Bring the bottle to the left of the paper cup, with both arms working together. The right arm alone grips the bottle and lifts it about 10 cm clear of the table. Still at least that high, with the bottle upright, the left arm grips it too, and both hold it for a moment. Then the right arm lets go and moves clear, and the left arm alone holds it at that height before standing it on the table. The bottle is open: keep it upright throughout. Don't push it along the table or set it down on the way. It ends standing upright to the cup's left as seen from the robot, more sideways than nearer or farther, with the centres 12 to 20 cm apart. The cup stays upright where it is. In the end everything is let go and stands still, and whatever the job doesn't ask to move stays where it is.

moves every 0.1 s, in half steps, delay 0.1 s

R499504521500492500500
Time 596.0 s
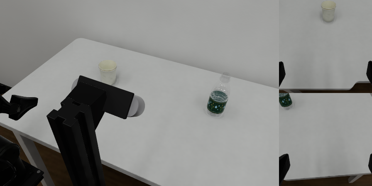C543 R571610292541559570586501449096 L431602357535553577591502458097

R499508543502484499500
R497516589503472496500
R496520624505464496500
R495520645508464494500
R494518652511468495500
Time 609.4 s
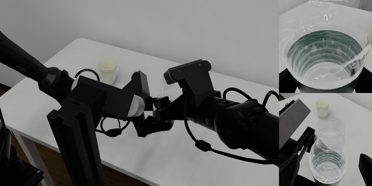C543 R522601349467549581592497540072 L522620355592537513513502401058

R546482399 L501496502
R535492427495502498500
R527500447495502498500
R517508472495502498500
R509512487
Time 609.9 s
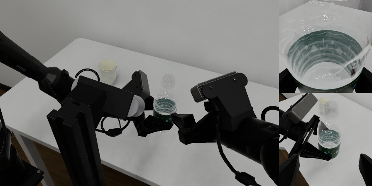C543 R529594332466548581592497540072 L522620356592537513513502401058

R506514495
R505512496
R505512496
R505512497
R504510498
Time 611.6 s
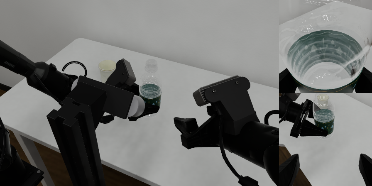C543 R530596331467550580592497539072 L511618371588535530532502405058

L393510622498450501500
L393510622498450501500
L392510620498450501500
L394508619496450502500
L394508619496450502500
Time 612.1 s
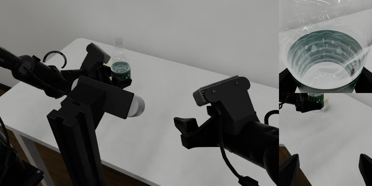C543 R530596331467550580592497539072 L490618398571535561565501424058

L395508623497452504500
L396512624497452504500
L395516623495454504500
L395518623495456503500
L394518624495460503500
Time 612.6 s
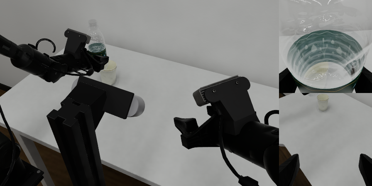C543 R530596331467550580592497539072 L469617425546534582587501451058

L394518621495462503500
L396524620493464504500
L397530617493466504500
L407566606493470504500
L416598592494474501500
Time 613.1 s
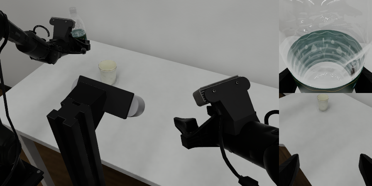C543 R530596331467550580592497539072 L446621454519534592598501479058

L445620560494484501500
L468622534496490502500
L489600514
L496580506
L501552502
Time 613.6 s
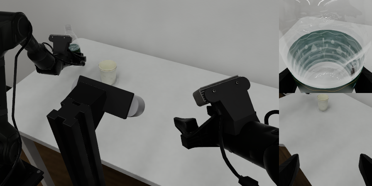C543 R530596331467550580592497539072 L438643461511538592599501488058

L503534501
L503518501
L504508500
L504506500
L504504498
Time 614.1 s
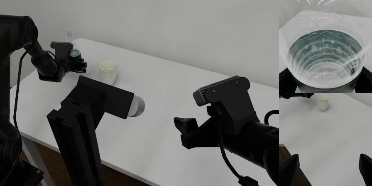C543 R530596331467550580592497539072 L438648461511537592599501488058

L504504498
L504506498
L503506496
L501504497
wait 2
L502508499
L502514499
L502512499500500500528
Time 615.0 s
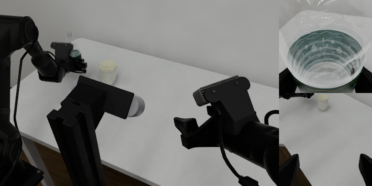C543 R530596331467550580592497539072 L438649461511537592599502488058

L502506499500500500528
L501506497498500501516
L499516494494500501500
L499518494493500499500
L499518494493500499500
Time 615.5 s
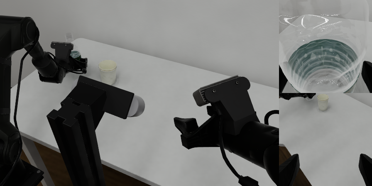C543 R530596331467550580592497539072 L438648462511534593599502488085

L499518494493500499500
L496502473494500501500
L495484453494500501500
L491456422
L488434403
L489434405
L489444414
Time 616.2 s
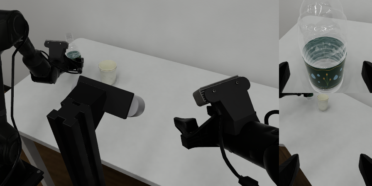C543 R530596331467550580592497539072 L436639450511535593599502488085

L492464437
L492478453
L495494471
L498502483
L499508489
